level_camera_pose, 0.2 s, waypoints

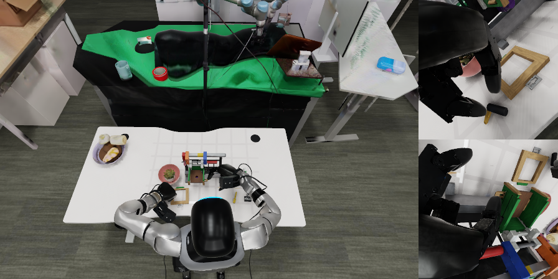R 19 1015 443, -55 74 -39, -69 -14 71, 61, tips -10 50 129, -4 123 127, -44 50 62. L -225 1091 379, -27 96 -8, -81 -27 -51, 23, tips -15 -71 126, -13 -104 124, -52 -47 58. Camera 1138, -1 82 57, 100 1 0
R505754361445574461431486571061t500500500i500500500m500500500 L444773345473596492419473449023t500500500i500500500m500500500

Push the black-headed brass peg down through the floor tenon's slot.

R505754361445574461431486571068t500501500i500499500 L443773347483598488422479441029i500501500
